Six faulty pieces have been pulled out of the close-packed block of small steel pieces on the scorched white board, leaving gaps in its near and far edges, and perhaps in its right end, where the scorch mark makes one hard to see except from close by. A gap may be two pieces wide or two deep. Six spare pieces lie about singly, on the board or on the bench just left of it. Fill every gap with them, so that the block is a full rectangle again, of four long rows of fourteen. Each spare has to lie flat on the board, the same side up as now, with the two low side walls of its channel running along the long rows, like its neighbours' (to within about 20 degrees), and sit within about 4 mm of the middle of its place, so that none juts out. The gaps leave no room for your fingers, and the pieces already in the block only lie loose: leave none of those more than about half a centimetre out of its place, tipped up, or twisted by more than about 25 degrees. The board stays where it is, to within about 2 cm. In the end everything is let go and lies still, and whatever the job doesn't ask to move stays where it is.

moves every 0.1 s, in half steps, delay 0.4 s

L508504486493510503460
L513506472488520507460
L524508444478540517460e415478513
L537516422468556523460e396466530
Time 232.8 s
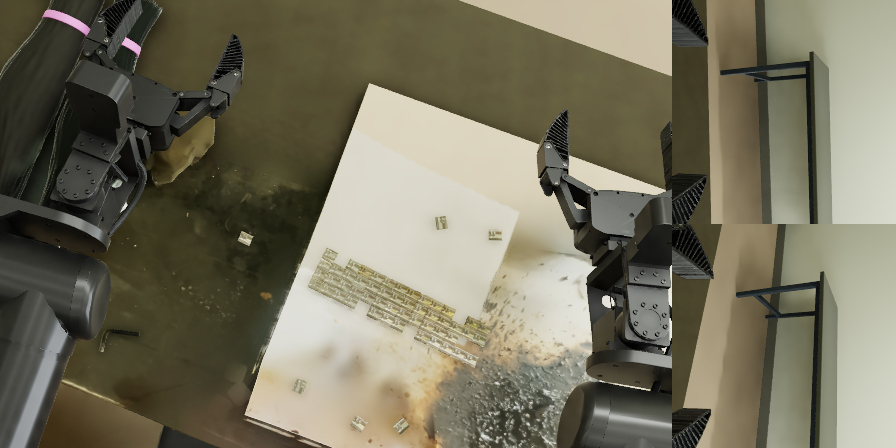C581 R575706315508527596600503491105e555669171 L463705342535526590593502463105e420669203

L541514410468566533465
L546510406469570537475
L545510404473572542486
L544512407476570545495
L545514404481570547500
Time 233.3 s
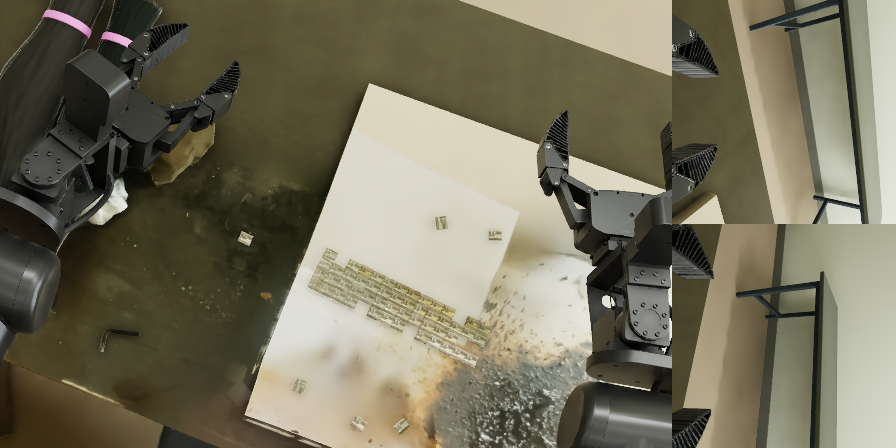C581 R575706315508527596600503491105e555669171 L469709329556548567576502435055e406664207

L543514405487572550500
L543514405494572551500
L543514405500572551500
L540514412505566547500
L538514418507560542500
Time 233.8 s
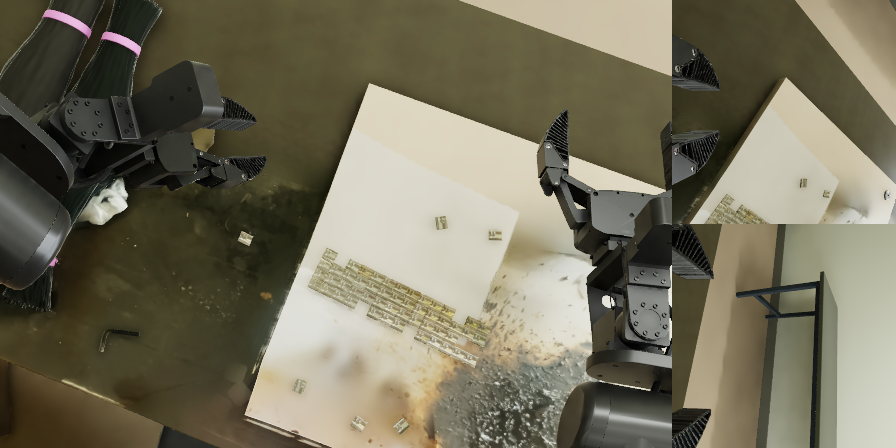C581 R575706315508527596600503491105e555669171 L480714303556582514521502402037e396650229

L525510442507542530500
L516508462507528519500
L503504486504512511500
L504502492501504504500
hold
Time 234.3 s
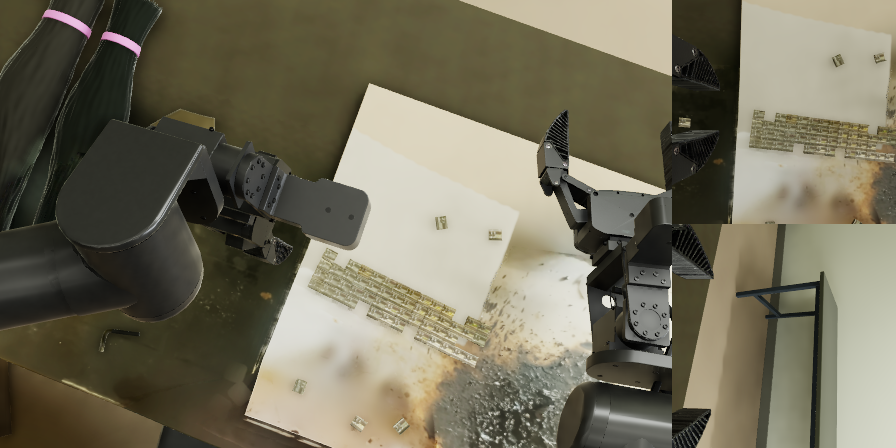C581 R575706315508527596600503491105e555669171 L490717281520598493465500406037e406641247

hold
hold
hold
L482516504501500504500
L466532511503500507500
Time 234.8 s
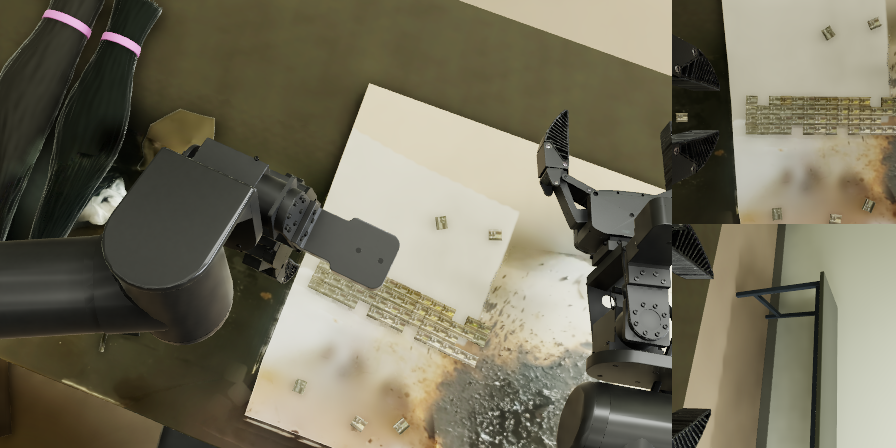C581 R575706315508527596600503491105e555669171 L491718278513599494457500410037e410640250

L434568518506498515500
L413594524507498519500
L424588513504498516500
L448564509502498512500
L478530504
L494510500
hold
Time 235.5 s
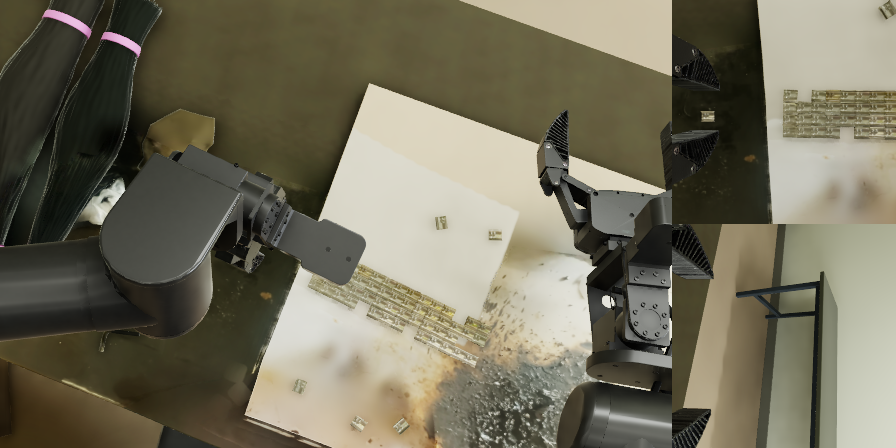C581 R575706315508527596600503491105e555669171 L478731282503600499458500409037e408641248

hold
hold
hold
L500516500
L500530500499498498500
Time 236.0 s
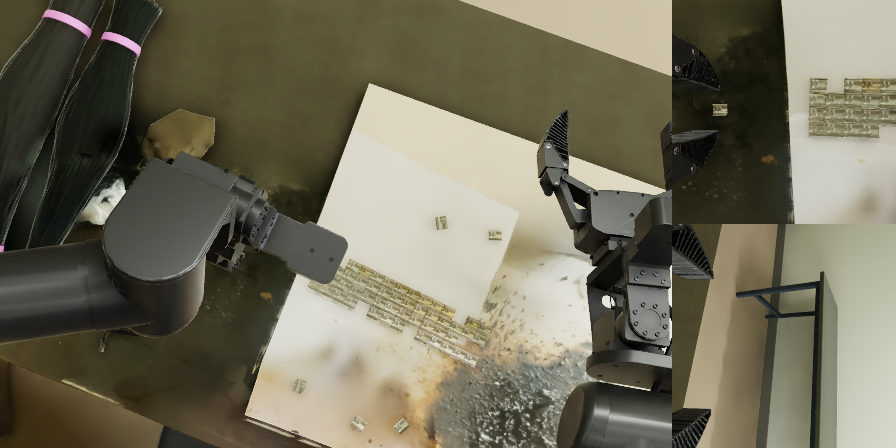C581 R575706315508527596600503491105e555669171 L474737283500600500458500409037e407642247

L499532496499498498492
L499526498500498500492
L502520499500498500489
L502516499500500500493
L500512500
L500508500
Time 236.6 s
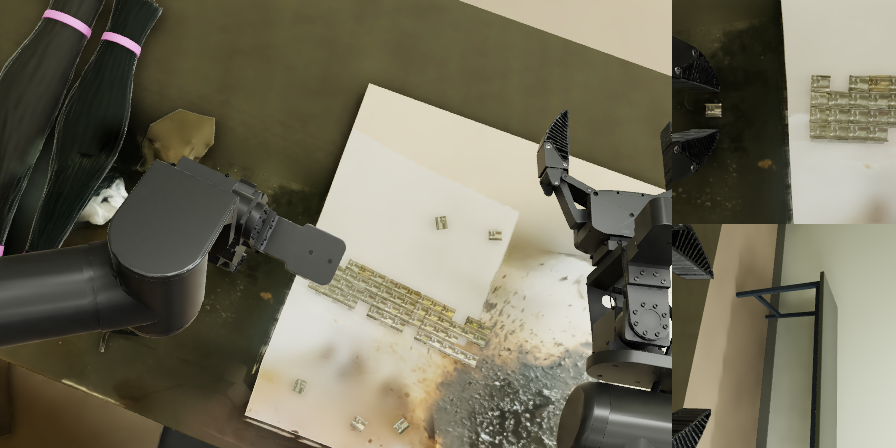C581 R575706315508527596600503491105e555669171 L474742283500600500459500409033e408644246

L499504498
hold
hold
hold
hold
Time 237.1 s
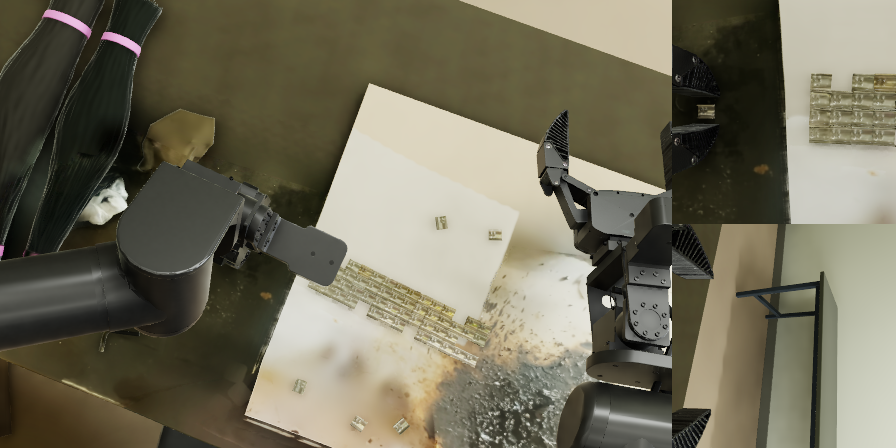C581 R575706315508527596600503491105e555669171 L474745283500600500459500409025e410645245

hold
hold
hold
L499504498
L499504498
L499504498
L499504498
L499504496
L499504496
L497504497
L497504497
L499504496
L499504496
L497504497
L497504497
L499504496
L499504496
L497504497
L497502497
L499498496
L499500496498500501481
L497500499500500500481
L497500499500500500487
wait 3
L498488501
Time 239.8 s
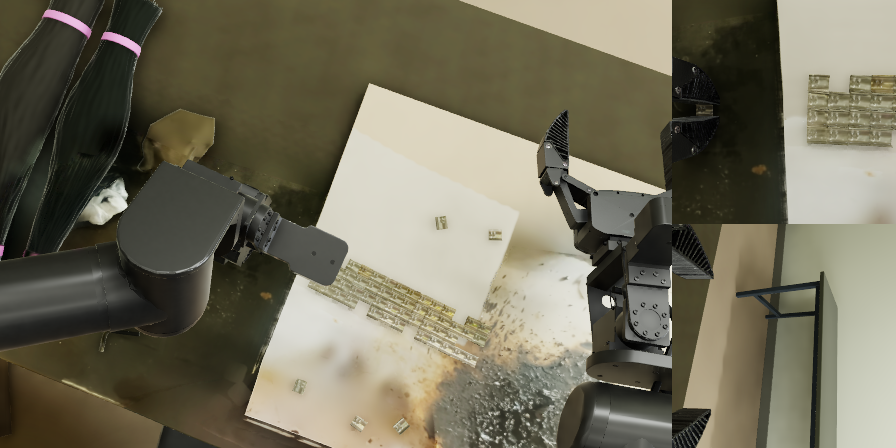C581 R575706315508527596600503491105e555669171 L474745283501600500459500409010e410645245

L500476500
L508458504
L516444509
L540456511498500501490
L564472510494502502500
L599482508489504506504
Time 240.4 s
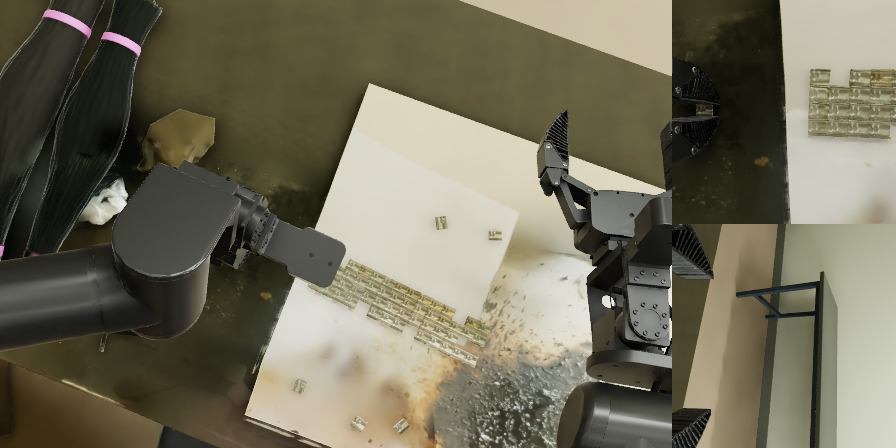C581 R575706315508527596600503491105e555669171 L474742282500600499459499409011e410645246

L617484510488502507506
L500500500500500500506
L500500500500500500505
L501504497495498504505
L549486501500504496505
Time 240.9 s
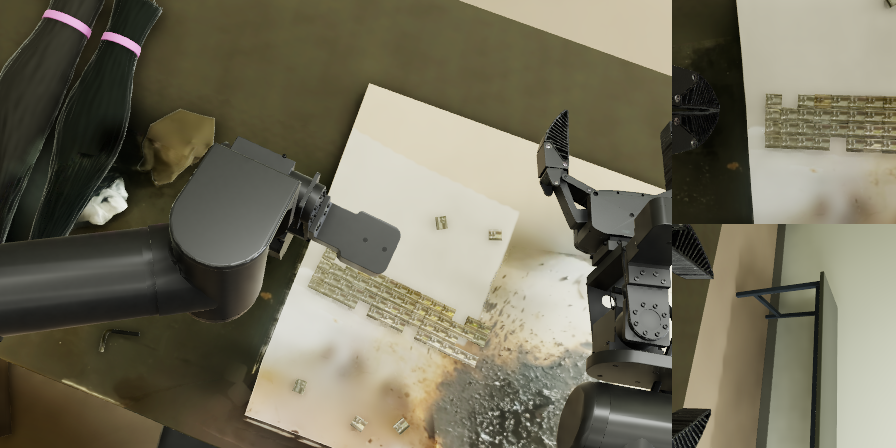C581 R575706315508527596600503491105e555669171 L488735282497600492459491409000e420643250

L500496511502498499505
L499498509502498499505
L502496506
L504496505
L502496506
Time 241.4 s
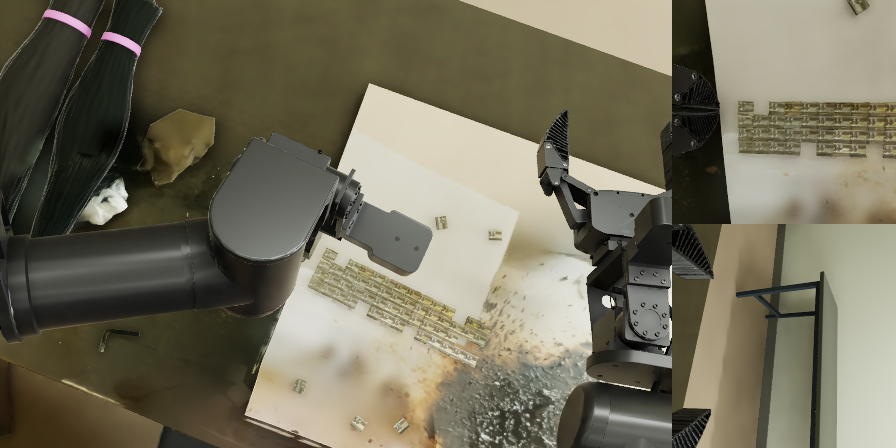C581 R575706315508527596600503491105e555669171 L492735281496599490458489410001e426643251

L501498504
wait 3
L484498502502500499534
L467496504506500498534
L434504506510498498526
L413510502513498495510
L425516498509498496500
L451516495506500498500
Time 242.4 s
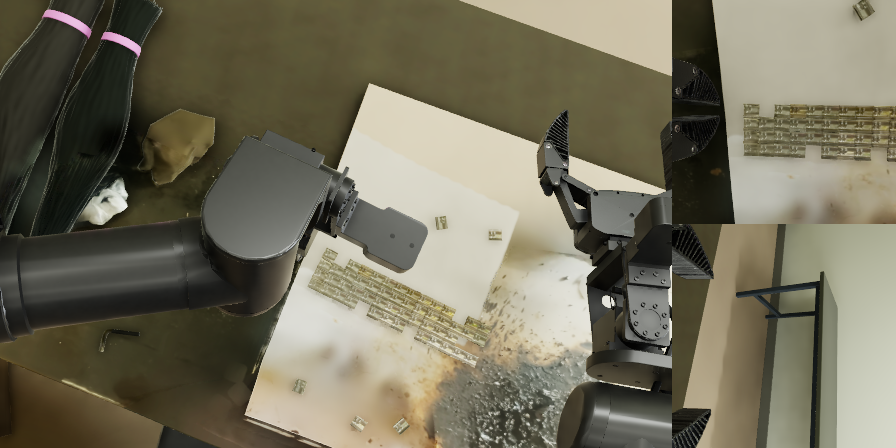C581 R575706315508527596600503491105e555669171 L490735282497600492458491409018e424643251

L485508495
L492504495
L501500497
hold
hold
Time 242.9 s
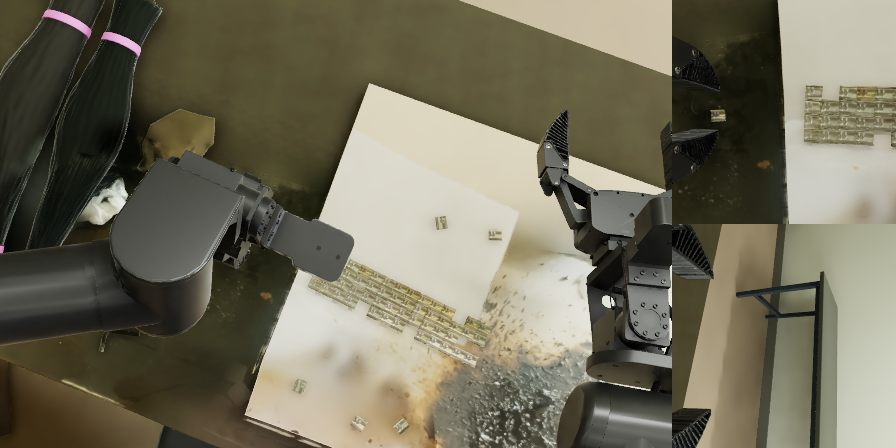C581 R575706315508527596600503491105e555669171 L475737284500600501459501409035e409643247

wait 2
L499516496498492501500
L499530496498486501500
L500534496498490501493
L500530496498496501493
L501522497500498500490
L501516497499500498493
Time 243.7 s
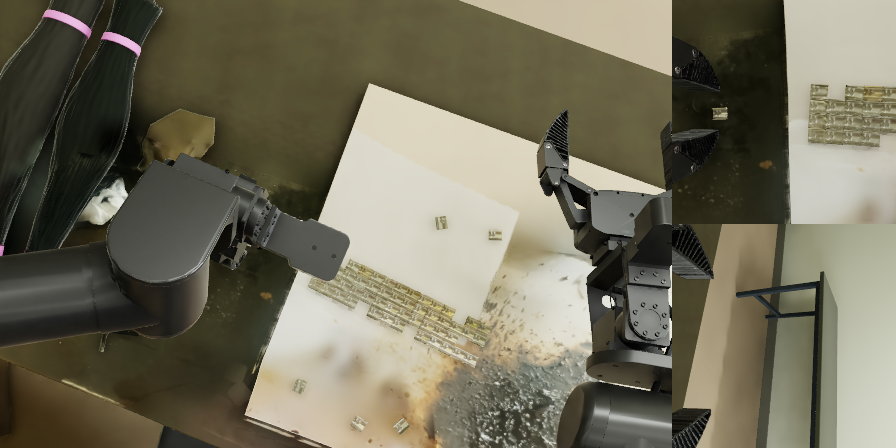C581 R575706315508527596600503491105e555669171 L474739284500600501462501407035e408644246

L501510497499500498478
L500504500500500500480
L500502500500500500486
hold
hold
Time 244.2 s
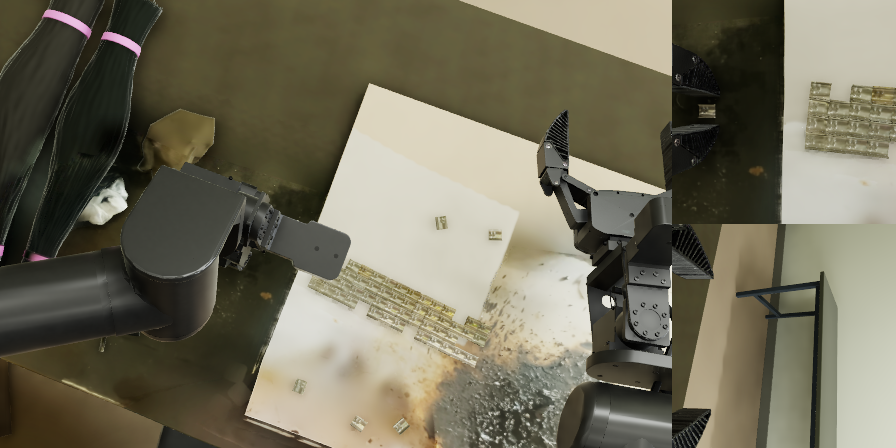C581 R575706315508527596600503491105e555669171 L474744283500600500465500406023e410646244

hold
L502488499
L502478499
L507460502
L511450502
L537460503496502501490
L558476502493504503490
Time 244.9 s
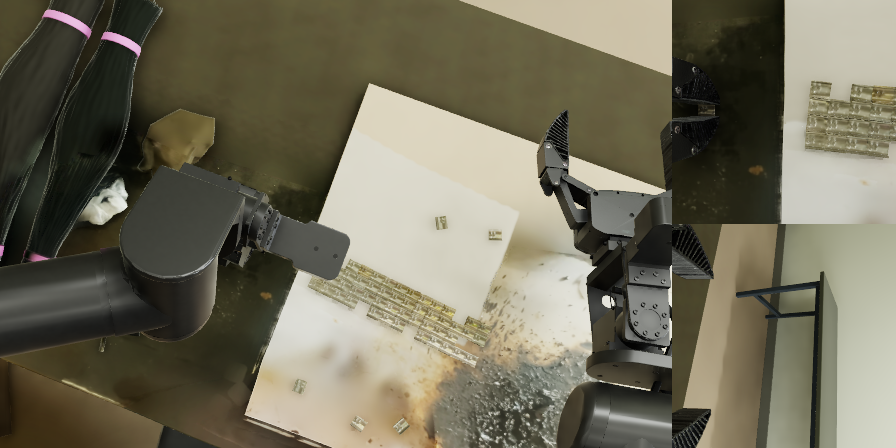C581 R575706315508527596600503491105e555669171 L474744283500600500465500406011e411646245

L593484504487508505490
L613488505484510508490
L612494509488510507490
L595500507489508506490
L560508505491504505490
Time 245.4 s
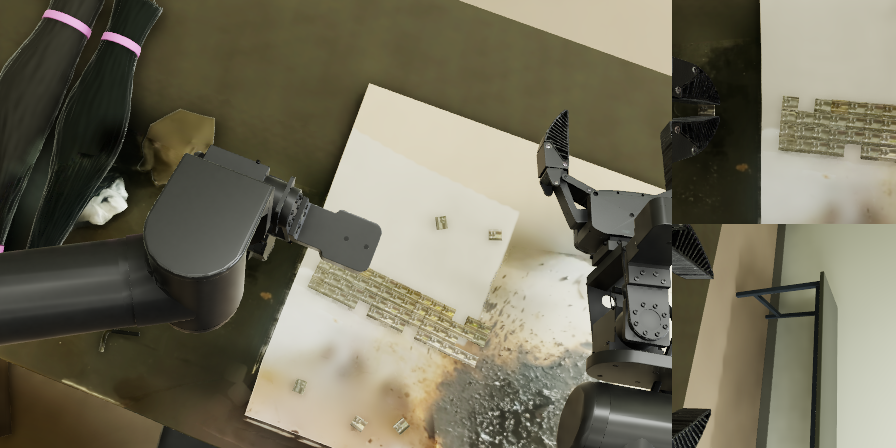C581 R575706315508527596600503491105e555669171 L483735283499600495464495407011e418644248

L540510504495502504490
L512516504
L503518501
L498514501
L500510496
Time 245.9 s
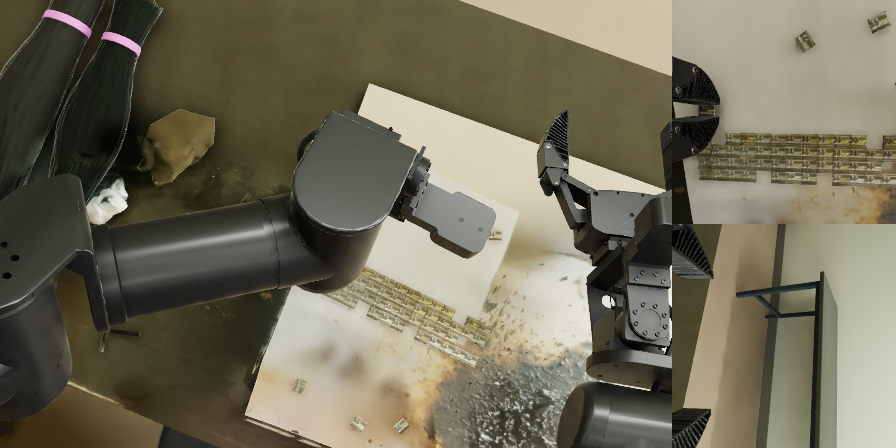C581 R575706315508527596600503491105e555669171 L506735283494599485458484411011e444642252

L501500497500500500514
L501496497500500500512
L496496489500500500524
L491496482498500501518
L490500478498502501512
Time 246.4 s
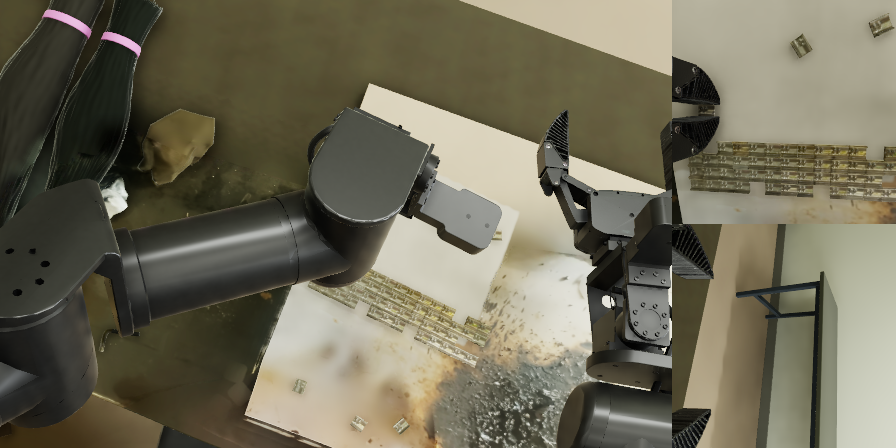C581 R575706315508527596600503491105e555669171 L507738284493599485458483411011e449642251

L490502480500502500505
L493504486
L497502493
hold
hold
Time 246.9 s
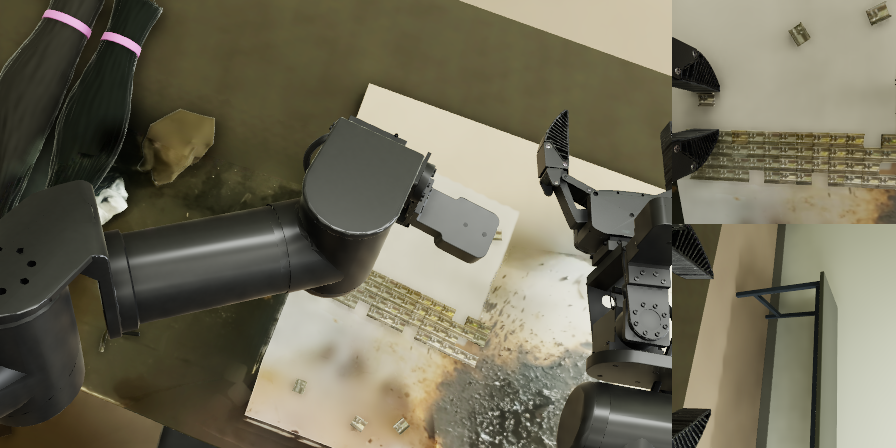C581 R575706315508527596600503491105e555669171 L506737281493598484458483411034e446642251

hold
L498500494
L496500489
L492502484
L491502482
L490502480
L490500480
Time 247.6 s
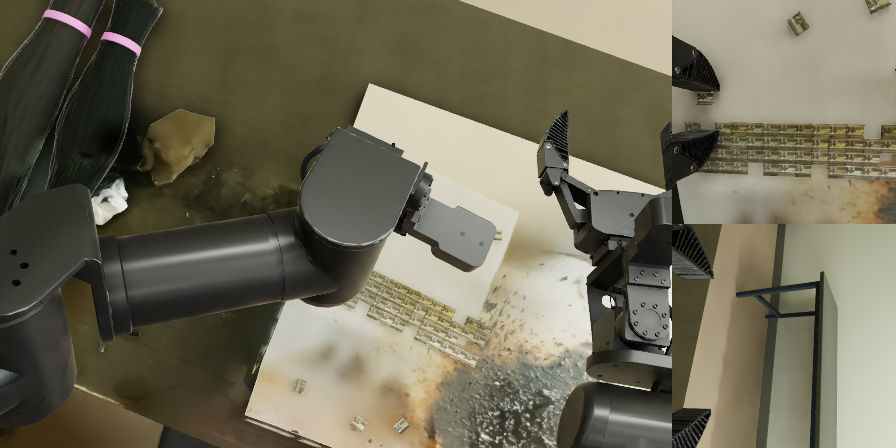C581 R575706315508527596600503491105e555669171 L506737279493599485458483411035e444643251

L490502480
L491502482
L493502486
L494500489
L496500495
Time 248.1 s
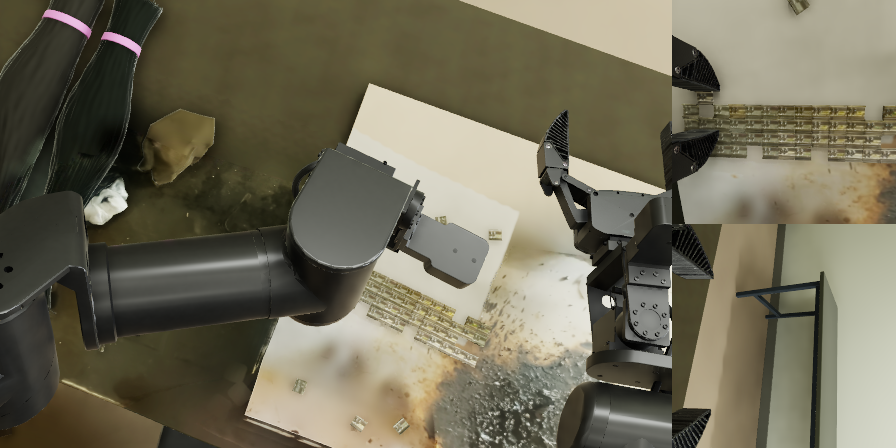C581 R575706315508527596600503491105e555669171 L504737275493599485458483411035e441644250

hold
hold
hold
L502498506
L504494511
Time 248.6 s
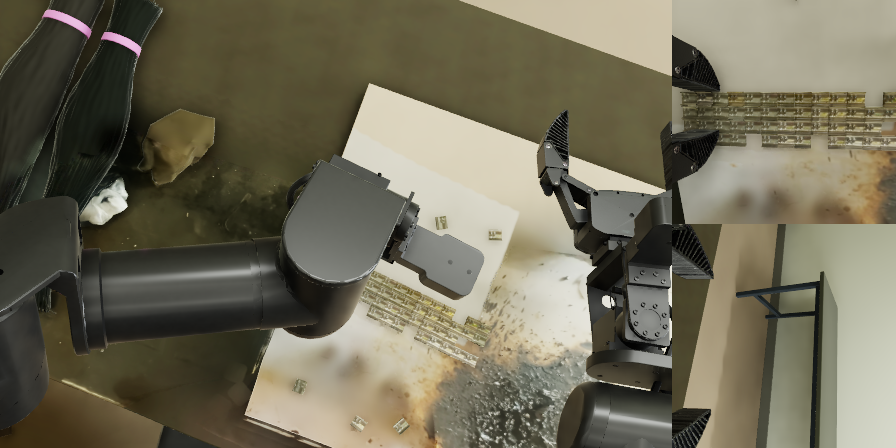C581 R575706315508527596600503491105e555669171 L503737273493599485458483411035e439645250

L507478512
L507466508
L499472485504524499500
L487484464506548498500
L478494436505570496500
L475494428506582493500
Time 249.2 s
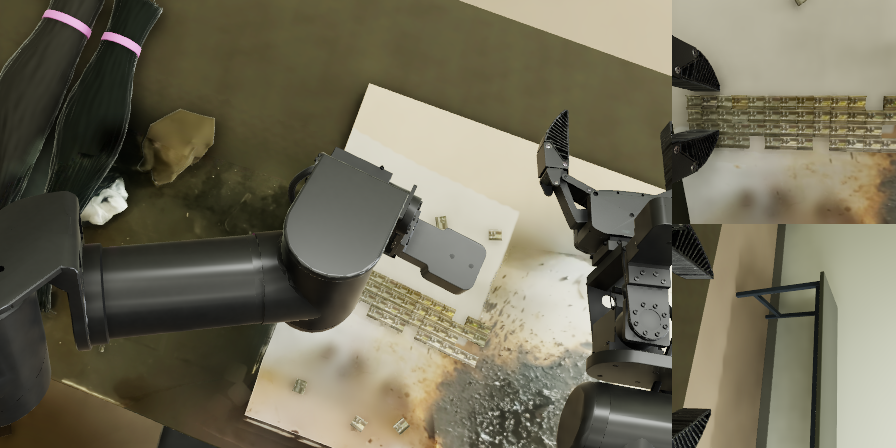C581 R575706315508527596600503491105e555669171 L503735274492598484458482411035e438644251

L474496424505586492500
L472498425505586492500
L472500425503586490500
L472502425501584491500
L474504435501576491500
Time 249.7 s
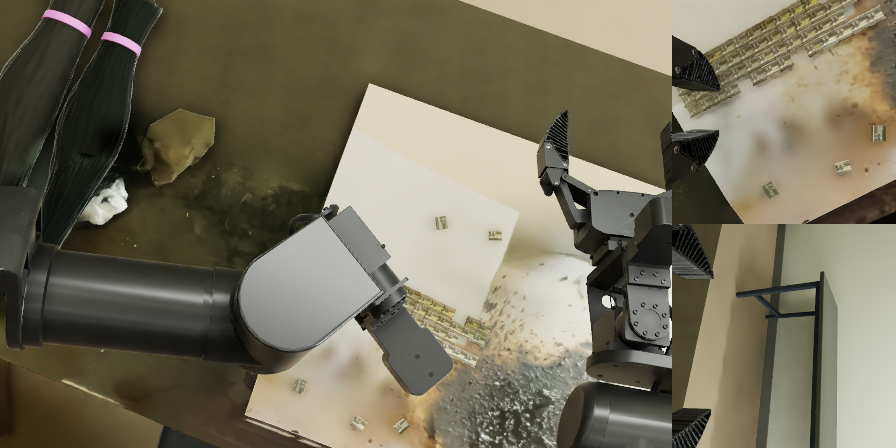C581 R575706315508527596600503491105e555669171 L499732262491599494418489444035e427640254

L477508438500570494500
L482508458499550496500
L489508472499532496500
L496504491501514497500
hold
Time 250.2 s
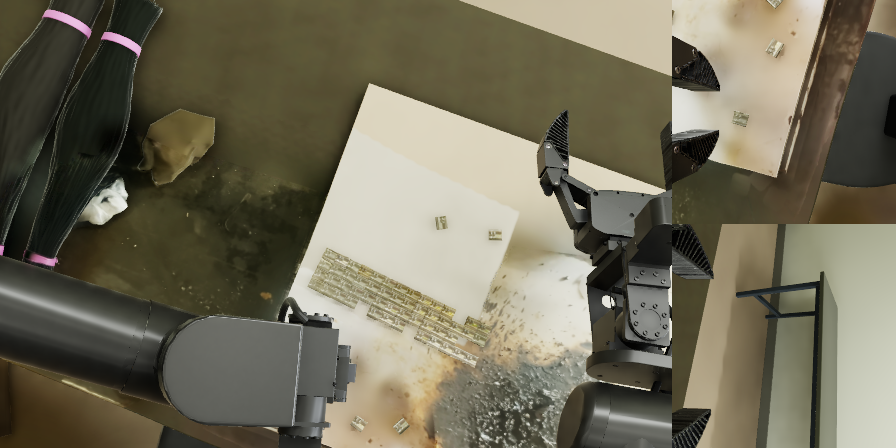C581 R575706315508527596600503491105e555669171 L493733243498600500401498514035e417634256

hold
hold
hold
L499512503500502500493
L497522503500502500493
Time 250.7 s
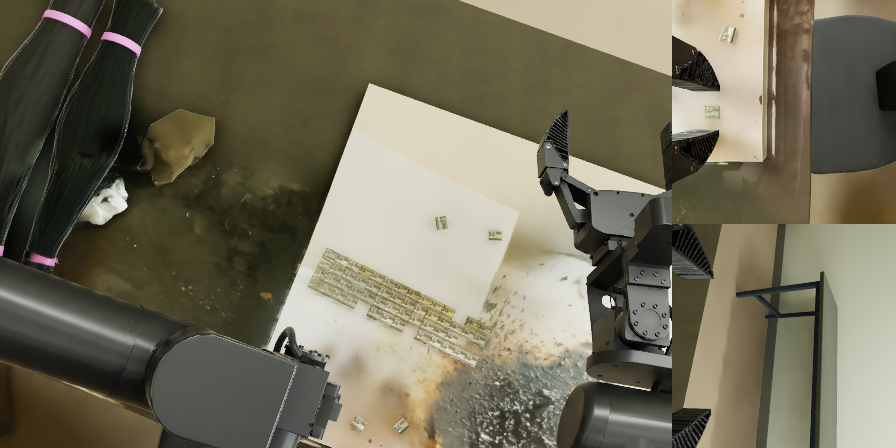C581 R575706315508527596600503491105e555669171 L492734238500600500406500533035e417632257

L497524503500500500490
L499518498498500501493
L500512496498500501495
L500510496
L500506496
L501504497
L499504498
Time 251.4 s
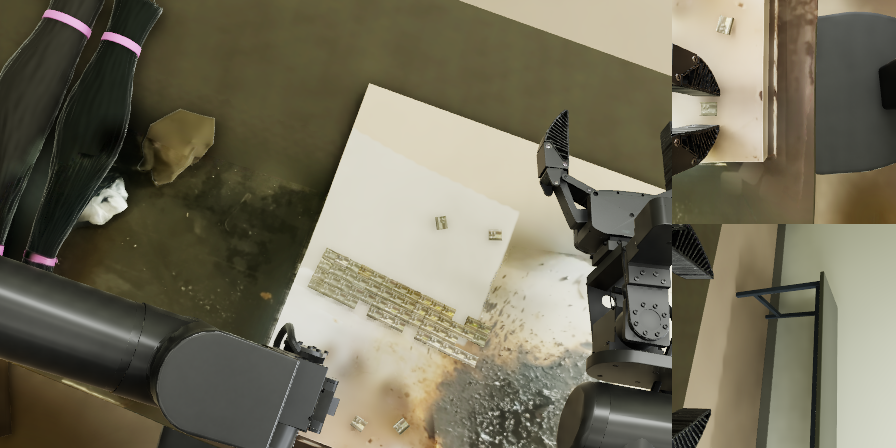C581 R575706315508527596600503491105e555669171 L491738239500600500406500534026e417633257

L499504498
L499504498
L499504498
L499504498
L499504498
L499504498
L499504498
L499504498
L499504498
L499504498
L499502498
L499500498
L499500498500500500482
L499500498500500500482
L499500498500500500487
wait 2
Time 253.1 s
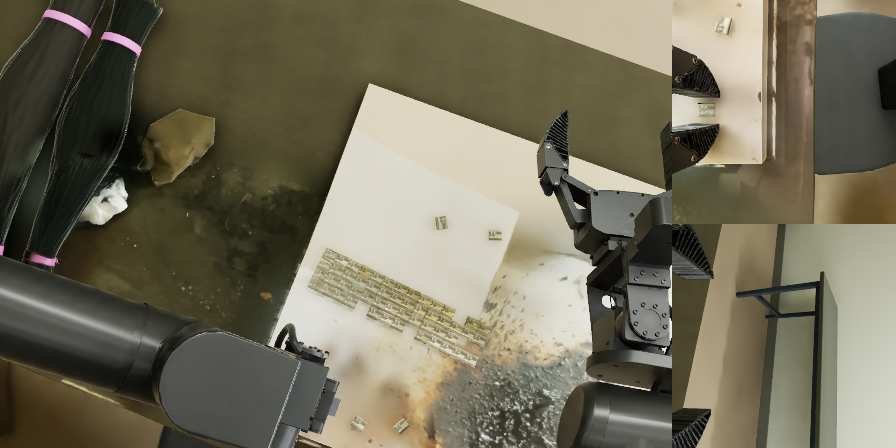C581 R575706315508527596600503491105e555669171 L491739239500600500406500534021e418633257

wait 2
L504490505
L509478507
L516478515499480496490
L520484520500460494490
L523490521499434492490
L531490520498418490490
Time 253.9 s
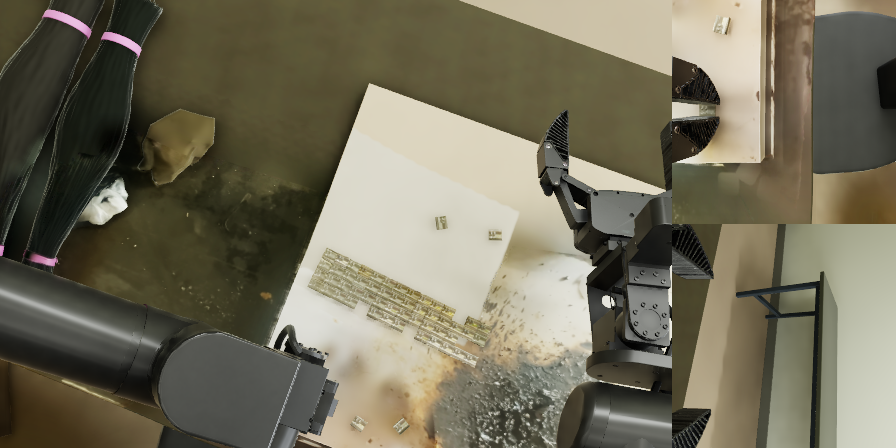C581 R575706315508527596600503491105e555669171 L491738238499600500406499534011e417634256

L532494522500412487490
L534496522500412487490
L533498520502412489490
L536500521505412490490
L532506516505422492490
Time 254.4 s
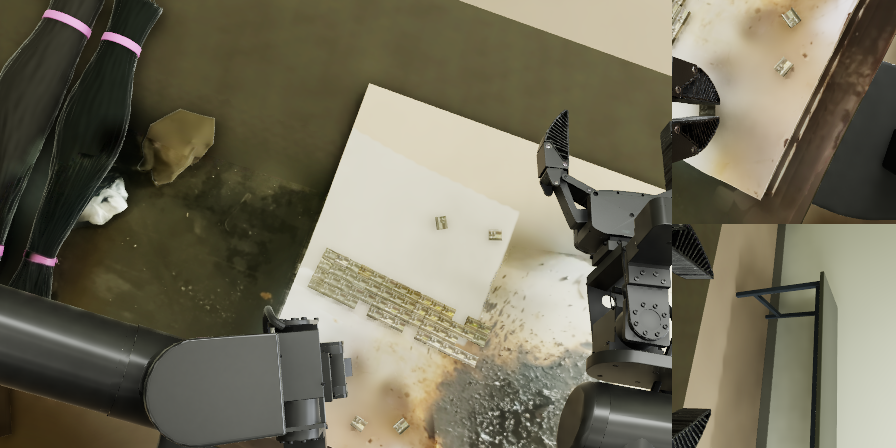C581 R575706315508527596600503491105e555669171 L497734246505600502402505483011e415640251

L528508517504430494490
L519510512502452495490
L514510510503470497490
L504514505502486499490
L505516502e504518471
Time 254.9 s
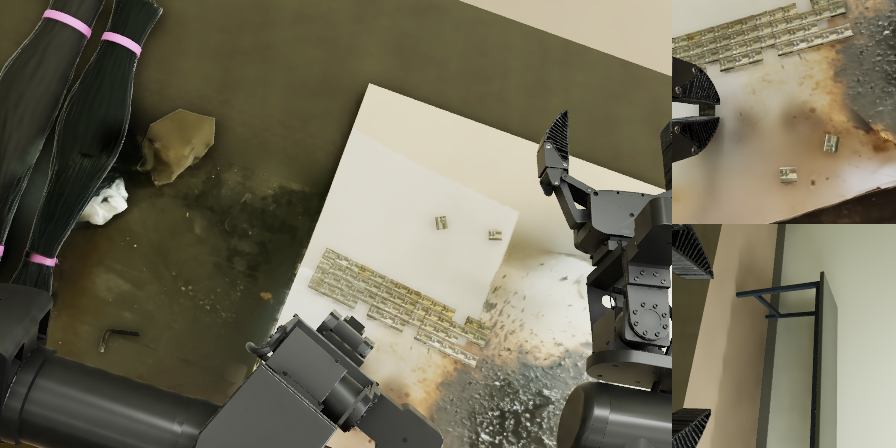C581 R575706315508527596600503491105e555669171 L504734252508599513441515420011e422654240

L501512502e496518472
L499510498
L503500501500500500514
L503496501500500500512
L507494508500500500524
